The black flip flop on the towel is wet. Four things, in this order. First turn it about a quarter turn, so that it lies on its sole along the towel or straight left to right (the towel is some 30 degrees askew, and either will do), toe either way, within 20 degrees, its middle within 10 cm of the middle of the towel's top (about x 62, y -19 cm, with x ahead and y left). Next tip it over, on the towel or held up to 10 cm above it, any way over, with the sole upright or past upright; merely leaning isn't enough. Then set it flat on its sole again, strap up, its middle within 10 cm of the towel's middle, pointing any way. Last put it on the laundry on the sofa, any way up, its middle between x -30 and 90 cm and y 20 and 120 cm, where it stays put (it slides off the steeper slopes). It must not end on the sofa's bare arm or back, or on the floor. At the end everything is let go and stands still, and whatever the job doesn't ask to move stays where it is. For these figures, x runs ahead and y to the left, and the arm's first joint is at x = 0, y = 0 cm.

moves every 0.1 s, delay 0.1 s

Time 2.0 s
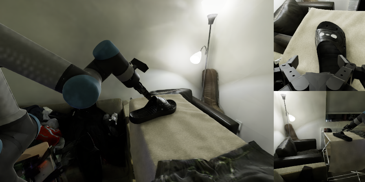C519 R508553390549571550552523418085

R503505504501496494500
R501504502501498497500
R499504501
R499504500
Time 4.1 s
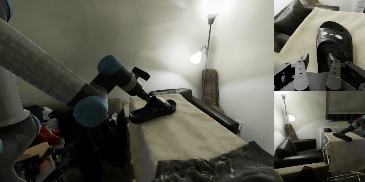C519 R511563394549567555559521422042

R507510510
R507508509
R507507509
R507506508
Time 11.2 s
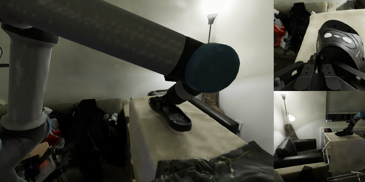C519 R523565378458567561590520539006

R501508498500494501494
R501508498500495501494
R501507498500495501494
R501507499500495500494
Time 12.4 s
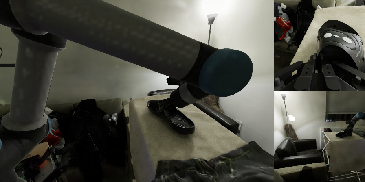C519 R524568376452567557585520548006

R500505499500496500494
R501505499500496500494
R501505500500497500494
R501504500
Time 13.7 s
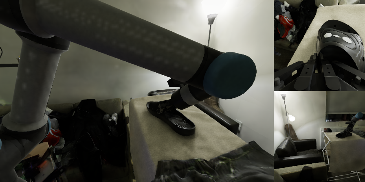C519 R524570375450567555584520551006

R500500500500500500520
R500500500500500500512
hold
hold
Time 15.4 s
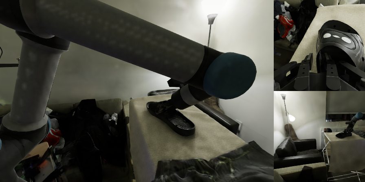C519 R524570375450567555583520551014

R500500500500500500486
R500500500500500500493
R502494503498502503493
R504488506497503506494
R507479510493506513494
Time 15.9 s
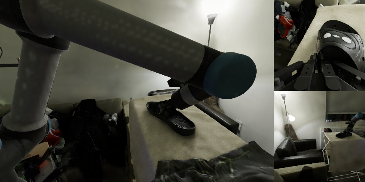C519 R524570376450567555584521551006

R509472513491509518494
R511468515488511522494
R512466517487512525494
R511467517486513526494
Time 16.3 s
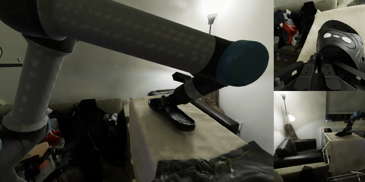C519 R526564378445564554583535544006

R511468517486513526494
R510470515486513527494
R509472514486513527494
R508474513486514527494
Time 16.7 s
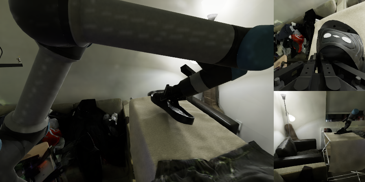C519 R529555382437556553576559528006

R507476512486514527494
R507478512486514527494
R506480511486513527494
R506482510486513527494
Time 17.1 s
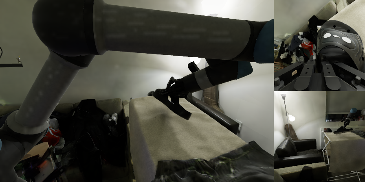C519 R531549385431548554563577512006

R505484509486513527494
R505486508486513526494
R504487507486513526494
R504489506486514526494
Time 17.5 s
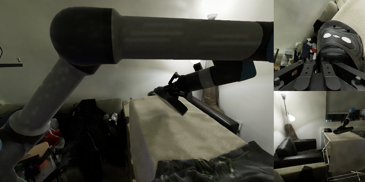C519 R532546387427539557545589496006

R504490505486514527494
R503492504486514527494
R503494503486514527494
R503496502486514527494
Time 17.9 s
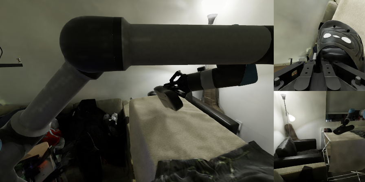C519 R532543388427530561523595481006

R502497501486514527494
R502498501486514527494
R502498501486514527494
R502499501486513527494
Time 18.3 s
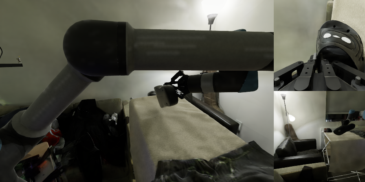C519 R533542389428522566499595469006

R502499501486513528494
R502499500486513528494
R501500500486514528494
R502499501486514528494
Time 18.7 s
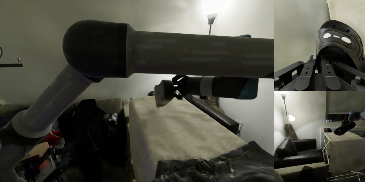C519 R533542389431515571478589460006

R502497501486514527494
R502496501489511521494
R501496501493507514494
R500496500496504508494
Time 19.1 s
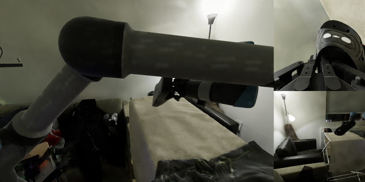C519 R534542390436509577456577454006

R500497500498502504494
R500497499
R500497499
R500497499
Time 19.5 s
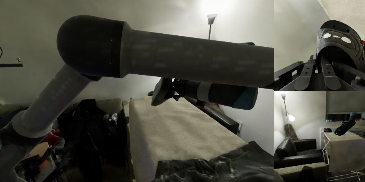C519 R534542390438508578451573453006

R500498499
hold
hold
hold
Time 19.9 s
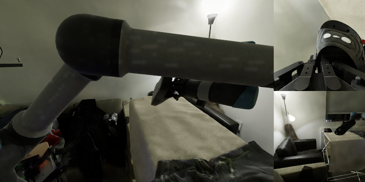C519 R534541389438508578450573453006

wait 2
R500500500501499495494
R499500500501498490494
R499498500502496483494
R499495500503495477494
R499493501504494473494
R499490501505493470494
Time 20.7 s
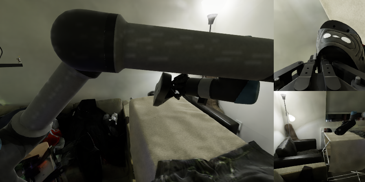C519 R534540389438514577460579454006

R499491501505492468494
R499492501505492468494
R499495501505492467494
R499497501505492467494
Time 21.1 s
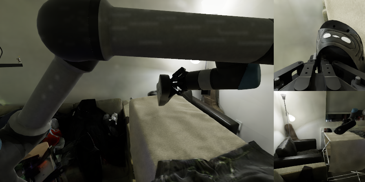C519 R534538389439528574488589456006

R500500501505492467494
R500501501505492467494
R499503501505492467494
R499504500505492467494
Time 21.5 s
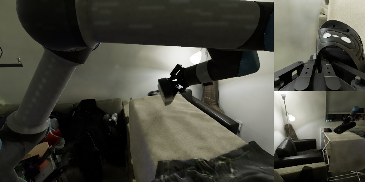C519 R534538389443540572512591460006

R497508500505492467494
R496511500505492468494
R495516499505493468494
R494519499505493468494
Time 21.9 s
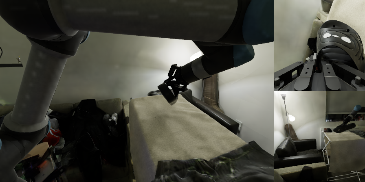C519 R533540389452552571541584466006

R493521498505493469494
R493523498504493471494
R494521498504494475494
R494521497503495477494
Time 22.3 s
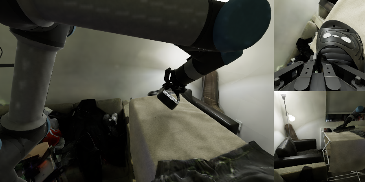C519 R532544388461559571561574471006

R494522497503495478494
R494523497503495479494
R495518498502496483494
R495518497502496484494
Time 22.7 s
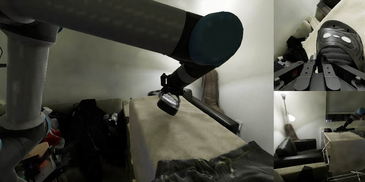C519 R530550388469564571574563476006

R494519497502497485494
R494520497502496484494
R495518497502497486494
R494518497502497486494
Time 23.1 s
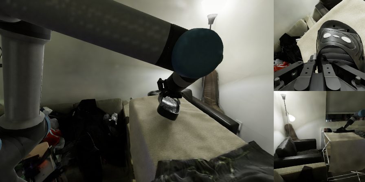C519 R529554387475566571582553480006

R494518497502497487494
R494518497502497487494
R494517498502497488494
R495516498502498489494
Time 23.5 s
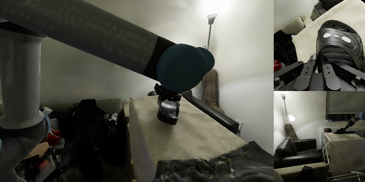C519 R527559386481567572589543483006

R495515498502498490494
R496514498502498491494
R496513498502498492494
R496511498501498492494
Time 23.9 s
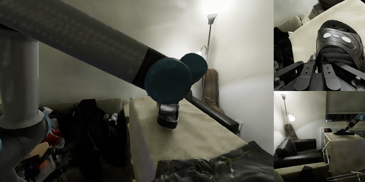C519 R526562386485567572592537485006

R496510498501499493494
R497508499501499494494
R498507499501499495494
R498507499501499495494
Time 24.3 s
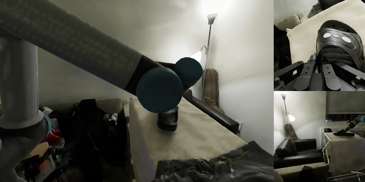C519 R525565385488567573594531486006

R498507499501499495494
R498506499501499495494
R498506499501499496494
R499505499501499496494
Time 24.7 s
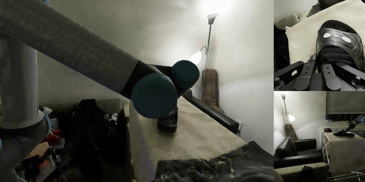C519 R524567385490567573595528487006

R499504499501499497494
R499504500500499497494
R499504500
R499504500500500497494
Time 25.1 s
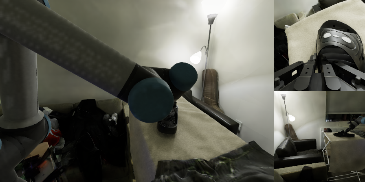C519 R524568385491567573596525488006

R499504500500500497494
R499504500501500497494
R499504500501499497494
R499503499501499497494
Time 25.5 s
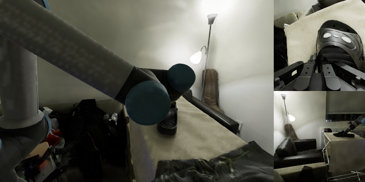C519 R523568384492567574596524488006

R499503499501499497494
R499503499
R499503500
R500502500
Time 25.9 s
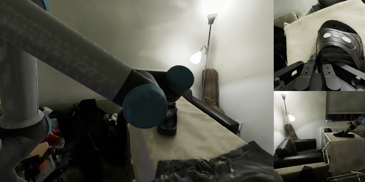C519 R523569384493567574597522489006

hold
hold
hold
hold
R500501500500500499520
